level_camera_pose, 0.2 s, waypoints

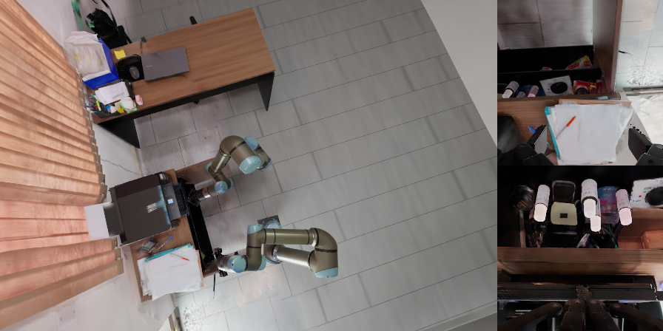R -422 1667 85, -83 49 -26, 30 0 -95, 0. L -184 1437 -272, -44 89 -14, 26 -3 -97, 88. Camera 1727, 0 98 19, 100 0 0
R395917271417549474530500405000 L454859182456589486526497403088

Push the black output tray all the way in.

R390917270416548474530500405000
